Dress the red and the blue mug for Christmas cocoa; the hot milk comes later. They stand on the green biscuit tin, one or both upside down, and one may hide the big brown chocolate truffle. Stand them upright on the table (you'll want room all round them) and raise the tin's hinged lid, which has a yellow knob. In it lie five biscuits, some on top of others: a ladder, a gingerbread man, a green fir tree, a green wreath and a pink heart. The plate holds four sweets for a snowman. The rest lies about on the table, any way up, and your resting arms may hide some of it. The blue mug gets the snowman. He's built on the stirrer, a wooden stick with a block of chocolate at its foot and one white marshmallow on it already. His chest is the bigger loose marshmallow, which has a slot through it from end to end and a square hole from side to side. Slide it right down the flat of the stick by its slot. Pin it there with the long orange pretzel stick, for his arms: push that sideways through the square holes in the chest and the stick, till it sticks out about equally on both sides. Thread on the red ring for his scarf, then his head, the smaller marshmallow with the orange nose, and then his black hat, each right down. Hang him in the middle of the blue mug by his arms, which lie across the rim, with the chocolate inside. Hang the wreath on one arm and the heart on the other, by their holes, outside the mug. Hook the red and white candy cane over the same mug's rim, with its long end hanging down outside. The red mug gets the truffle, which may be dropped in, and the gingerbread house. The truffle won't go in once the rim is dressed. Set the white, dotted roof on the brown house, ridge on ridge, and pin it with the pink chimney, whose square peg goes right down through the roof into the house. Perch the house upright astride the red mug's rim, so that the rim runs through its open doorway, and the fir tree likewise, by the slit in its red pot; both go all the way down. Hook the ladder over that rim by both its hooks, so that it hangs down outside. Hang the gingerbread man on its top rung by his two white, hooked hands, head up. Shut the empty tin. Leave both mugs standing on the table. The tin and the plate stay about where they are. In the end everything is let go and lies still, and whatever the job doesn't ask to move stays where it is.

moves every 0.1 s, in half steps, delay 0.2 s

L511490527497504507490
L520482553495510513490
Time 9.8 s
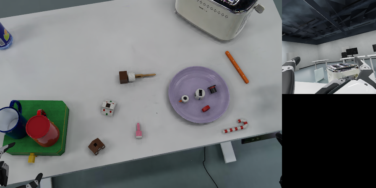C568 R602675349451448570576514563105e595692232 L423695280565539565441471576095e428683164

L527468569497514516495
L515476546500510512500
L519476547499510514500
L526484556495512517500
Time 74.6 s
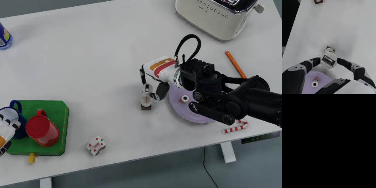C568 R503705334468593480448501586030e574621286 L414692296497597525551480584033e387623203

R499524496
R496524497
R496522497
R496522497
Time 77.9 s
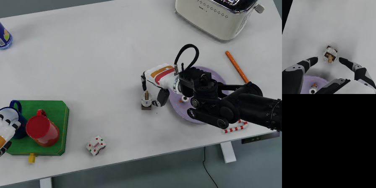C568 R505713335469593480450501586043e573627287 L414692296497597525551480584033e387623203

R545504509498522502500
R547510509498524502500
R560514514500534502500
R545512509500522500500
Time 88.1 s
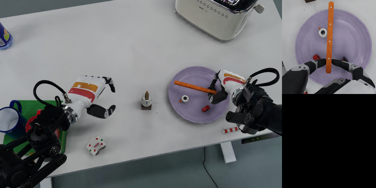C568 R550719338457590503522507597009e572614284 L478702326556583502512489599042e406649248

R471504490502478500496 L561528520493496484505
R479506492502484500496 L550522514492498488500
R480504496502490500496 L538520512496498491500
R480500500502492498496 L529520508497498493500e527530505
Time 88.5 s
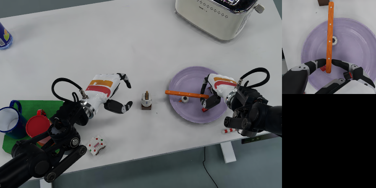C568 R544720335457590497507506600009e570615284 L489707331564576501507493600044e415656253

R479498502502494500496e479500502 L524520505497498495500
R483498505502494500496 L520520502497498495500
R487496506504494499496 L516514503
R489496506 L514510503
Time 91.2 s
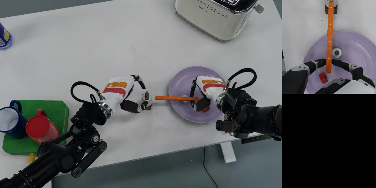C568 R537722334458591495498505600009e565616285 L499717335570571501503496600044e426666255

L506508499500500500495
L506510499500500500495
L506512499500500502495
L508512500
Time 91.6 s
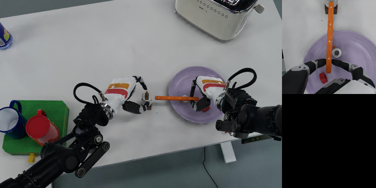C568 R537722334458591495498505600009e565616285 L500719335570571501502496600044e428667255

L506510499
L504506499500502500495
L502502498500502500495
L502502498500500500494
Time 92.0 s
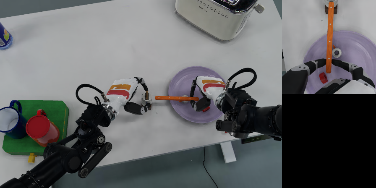C568 R537722334458591495498505600009e565616285 L501721335570571501502496600042e430668255

hold
L502502498500500500491
L500500500500500500491
L500500500500500500491
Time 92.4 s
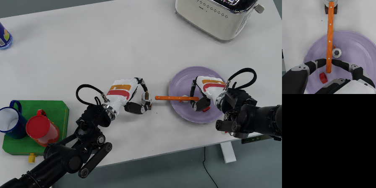C568 R537722334458591495498505600009e565616285 L501721335570571501503496600033e430668255

L500500500500500500491
L500500500500500500495
L500500500500500500495
L500500500500500500495
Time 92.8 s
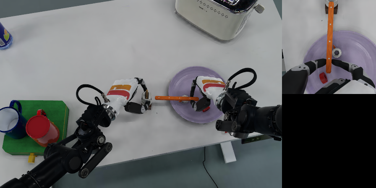C568 R537722334458591495498505600009e565616285 L501721335570571501503496600030e430668255

L500500500500500500505
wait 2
R498500500500498502496
R494498501
R491498502
R489500502
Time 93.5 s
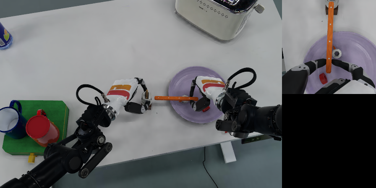C568 R536722334457590494498505600009e565616285 L501721335570571501503496600030e430668255

R488500500
R488500500
R485500501
R484498501
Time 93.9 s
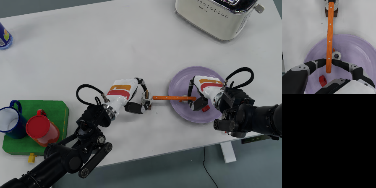C568 R535722334457590494498506600009e564616285 L501721335570571501503496600030e430668255

R484498501
R484498501
R480500500
R480500500
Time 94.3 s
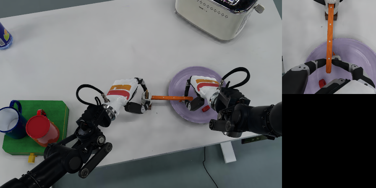C568 R532722334457590494498506600009e562616285 L501721335570571501503496600030e430668255

R487500502e494502501 Le500500500
R487498502
R484498501
R486500499e500502500 Le500500500
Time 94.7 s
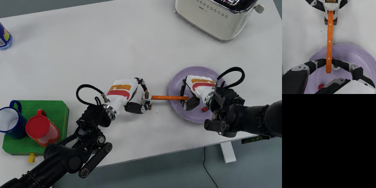C568 R529722334457590494498505600009e561617285 L501721335570571501503496600030e430668255

R484500499
R490500500e506504501 Le500500500
R485500501
R492500500e506504501 Le500500500
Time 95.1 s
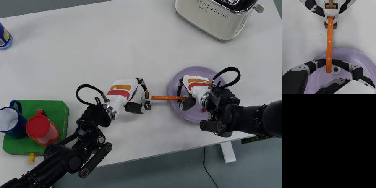C568 R526721334457590494497505600009e560617285 L501721335570571501503496600030e430668255

R484500499
R488500500e506504501 Le500500500
R480500500
R488500500e504506503 Le500500500
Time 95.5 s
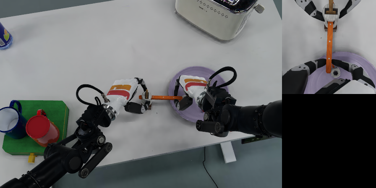C568 R524721334457590494497505600009e560617285 L501721335570571501503496600030e430668255

R480500500
R487500502e504506503 Le500500500
R482500500
R490502500e506506503 Le500500500
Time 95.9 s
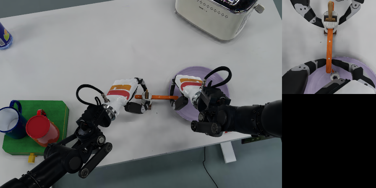C568 R520721334457590494497505600009e560618286 L501721335570571501503496600030e430668255

R490500500
R490500500
R492500500e502504500 Le500500500
R488500500
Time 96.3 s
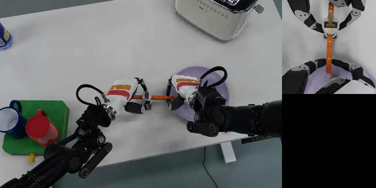C568 R518721334457590494498505600009e560619286 L501721335570571501503496600030e430668255

R487500502
R492500500e504506503 Le500500500
R490502500
R494500501
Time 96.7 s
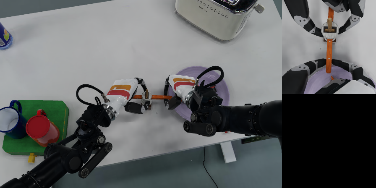C568 R516721334457590494497505600009e560620286 L501721335570571501503496600030e430668255

R490500500
R492500500e504506501 Le500500500
R488500500
R490500498
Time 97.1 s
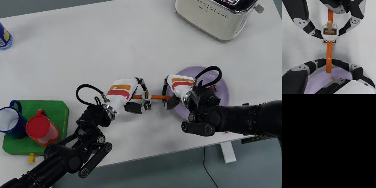C568 R515721335458590494498505600009e560621286 L501721335570571501502496600030e430668255

R490500498
R491500496
R493500497
R493500497
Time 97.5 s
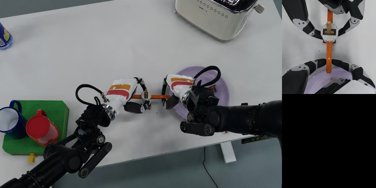C568 R515722335458591495498505600009e560621286 L501721335570571501502496600030e430668255

R493500497
R493500497
R493500497
R493500497
R493500497
R493500497
R493500497
R493500497
R493500497 L502500498500502500520
R493500497 L502500498500502500520
R493498497 L502500498500500500512
L495500503500498500505
L493502505
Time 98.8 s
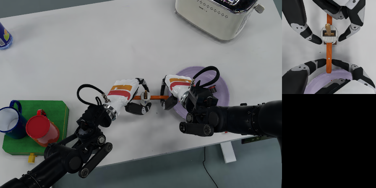C568 R514722334457590494498505600009e560621286 L502721334570571500504496600038e430668255

L493502503
L496500501
L489486502500498500507
L479474502500498500507
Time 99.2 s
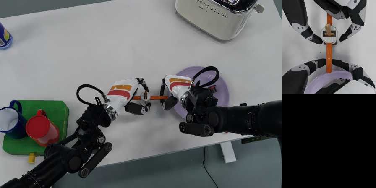C568 R513722334457590494498505600009e560621286 L502721334570571500503496600039e429668255

L465454501500500500506
L455444501
L458452504
L453462493504498503500
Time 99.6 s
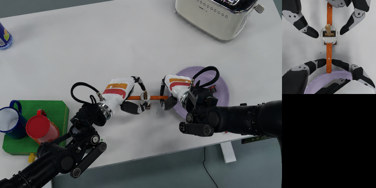C568 R513721334457590494497505600009e560621286 L498716334570571500503497600043e424665254

L445464481
L435460479
L429466478501498504500
L427468476
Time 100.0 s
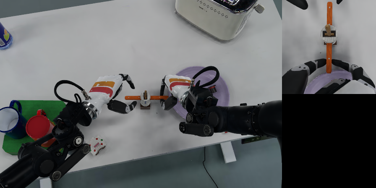C568 R513721334457590494497505600009e560621286 L489708331570571500503496600043e415660251

L427470476
L452480485e466492467
L451484482502498502500e468494465
L442488472501498504500
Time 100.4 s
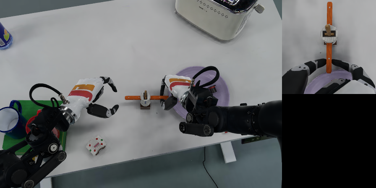C568 R513721334457590494497505600009e560621286 L477701326569573501503495600043e404654244

L428482470
L452486483
L451488482
L444484475502500502500
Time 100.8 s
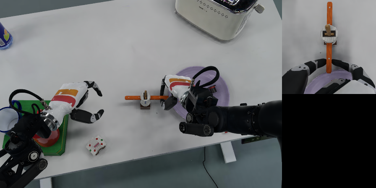C568 R513721334457590494498505600009e560621286 L467698321567574502502495600043e397652236

Re510506502 L428482470
Re510506502 L451488480
L449490482501498504500
L442486474
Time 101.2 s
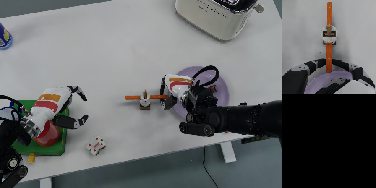C568 R513721334457590494497505600009e561621286 L457696317567574503502494600043e392647229

L428484470
L451492480e487490461
L451494480501496504500e489492461
L441498470
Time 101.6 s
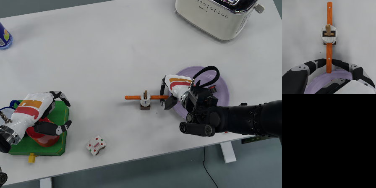C568 R513721334457590494498505600009e561622287 L447693312566575503502493600043e389643221

L427494465
L449494480
L449498480501498504500
R498500502 L442496474
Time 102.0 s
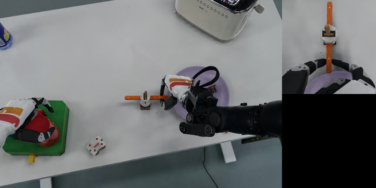C568 R513721334457590494497505600009e561622287 L436692307565576504502493600043e387640213

L428498472
L449500480499498504500
L459504482
L463502481502498502500
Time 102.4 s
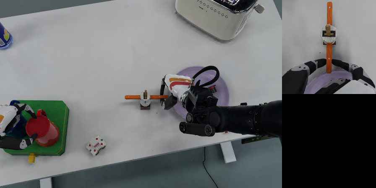C568 R513721335457590494498505600009e561622287 L426691302564577505502492600043e386636208

L463504483
L470504486
L476504489
L479502492
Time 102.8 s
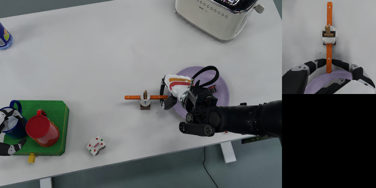C568 R513721334457590494497505600009e561622287 L420691299563577506501492600043e386634204

L483502495
L485502495
L487502493
L487502493
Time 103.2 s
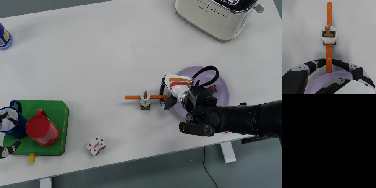C568 R513721334457590494497505600009e561622287 L416691297563578506501491600043e386633203

L487502493500500502500
L491500496
L494500497
hold
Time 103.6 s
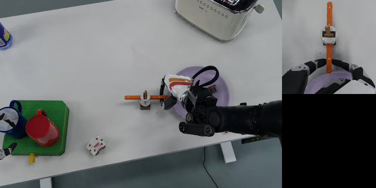C568 R513721334457590494497505600009e561622287 L414692296562578506501491600043e386633203

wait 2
R500500500500500500521
R500500500500500500521
R500500500500500500512
R500502500500500500505
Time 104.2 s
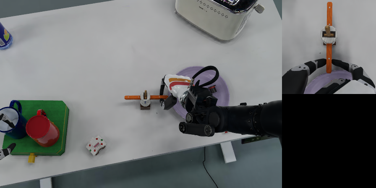C568 R513721334457590494497505600013e561622287 L414692296562578506501492600043e386632203

hold
hold
hold
R504484501500500500507
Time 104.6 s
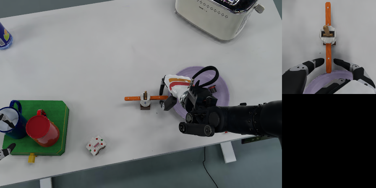C568 R513722334457590494498505600018e561621286 L414692296562578506501492600043e386632203

R508468502500500500507
R518446503502496498506
R524434503503492496505
R526454503505482493506
R524480503508472489506
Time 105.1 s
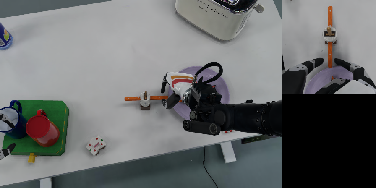C568 R515715334458591493495506600021e563617285 L414692296562578506501492600043e386632203

R525500497509466487506
R525504497509466487505e516498499
R527508497509466487500e516500499
R527508497509466487500
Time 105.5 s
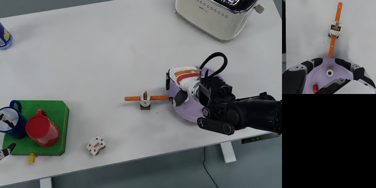C568 R519711334467594490474501597024e566611283 L414692296562578506501492600043e386632203

R527508497507468487507
R525506499507470487507
R524506501509468487505
R525506499509466487500
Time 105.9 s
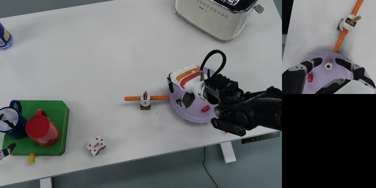C568 R524713333478597489451499587027e568611283 L414692296562578506501492600043e386632203

R525508499509466487500
R525508497509466485500
R523508496509466487507
R521508498509468487507e510506502
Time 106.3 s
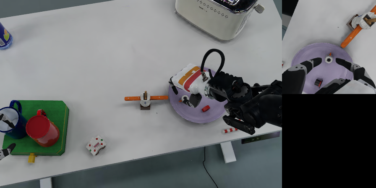C568 R528714332490599491431500572028e568611283 L414692296562578506501492600044e386632203

R523508498509468487505e512506502
R523508496507466487500
R525508497507468487507
R523508498507470487507
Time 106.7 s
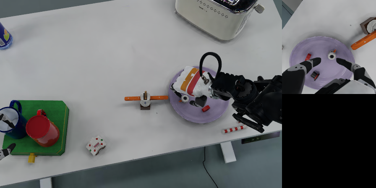C568 R532716331501600496415503553031e568612284 L414692296562578506501492600044e386632203

R523508496509466487505
R523508496509464487500e514508503
R524510494507464485500e520508502
R523508498509466487500
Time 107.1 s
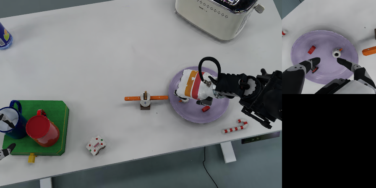C568 R536717330511599503405509531033e568613284 L414692296562578506501492600044e386632203

R521506498508468489507
R523508496506470489507
R524510494507468487505e520508500
R524510494507464485500e527508499
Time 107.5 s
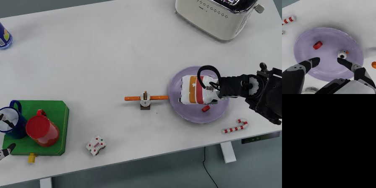C568 R541718330518598513402517508036e570614284 L414692296562578506501492600044e386632203

R521506498508468489507
R519506498508472491507
R515504499503484493505
R510506500503488494500e529510499
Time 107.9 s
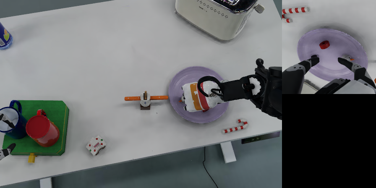C568 R545720329522595523405526484039e572616284 L414692296562578506501492600044e386632203

R511510498503486494500e537514499
R513510498503488496500
R512512500503488494500
R512510500503488494500
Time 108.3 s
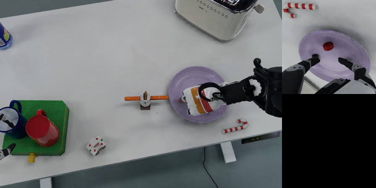C568 R547722328524593528408531475040e576617284 L414692296562578506501492600044e386632203

R508508500501492496500e521512498
R504504499e523510498
hold
hold
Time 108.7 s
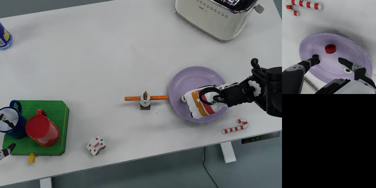C568 R548723328524592531411534469040e577619285 L414692296562578506501492600044e386632203

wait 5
R502516502
R505528505498498498500
R503530505499496496500
R502524502e511530504
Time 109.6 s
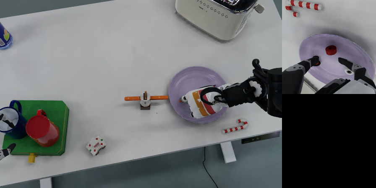C568 R549725329525592531411534469040e578621285 L414692296562578506501492600044e386632203

R500520502498496498500e516526501
R503516505498500500493
R503514505500500500493
R500514502
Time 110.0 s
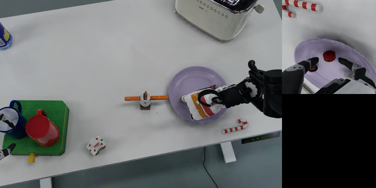C568 R550730329526592531413536467040e579626286 L414692296562578506501492600044e386632203

R497514504
R497508504e513516498
R498504502500500500491e517512497
R500504500500502500492
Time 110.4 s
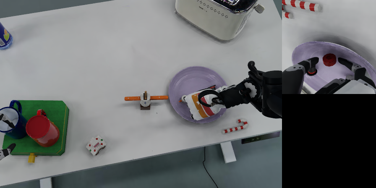C568 R550732330526592531413536467039e579629286 L414692296562578506501492600044e386632203

R502502500500500500470
R500502502500500500474
R500502502500500500480
R500502500500500500480
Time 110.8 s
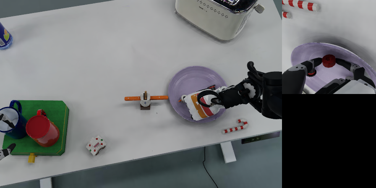C568 R550733330526592530413536467025e581630286 L414692296562578506501492600044e386632203

R500500500500500500480
R498500500
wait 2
R500476500
R500450500
R489432494495512507490
